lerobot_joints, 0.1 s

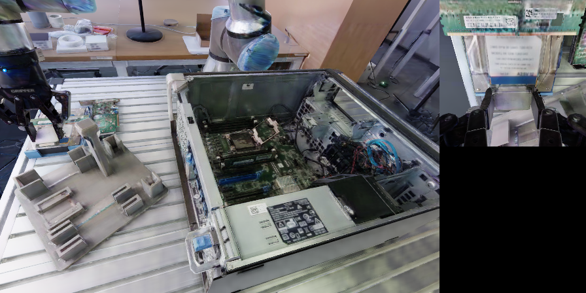R joints 8 -71 115 -137 -77 -81, 497 261 55, 0 22 -97, -100 0 0, 44. Camera 269 689 418, -28 -64 -72, -95 29 12
{"j1.pos": 7.6, "j2.pos": -70.5, "j3.pos": 115.3, "j4.pos": -137.2, "j5.pos": -77.5, "j6.pos": -81.5, "grip.pos": 50}

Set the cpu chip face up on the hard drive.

{"j1.pos": 0.8, "j2.pos": -71.1, "j3.pos": 119.0, "j4.pos": -138.9, "j5.pos": -68.5, "j6.pos": -88.9, "grip.pos": 5}
